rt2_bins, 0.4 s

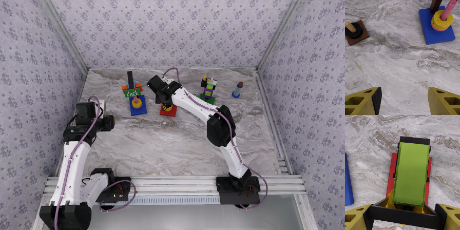R 411 27 134, 54 0 -84, -4 -100 -2, 60. L 249 311 199, 64 1 -77, 2 -100 0, 47. Camera -169 -1 957, 50 0 -86, 0 -100 -1

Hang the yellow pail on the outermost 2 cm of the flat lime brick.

0 128 128 128 128 128 128 120 128 128 128 128 128 128 126
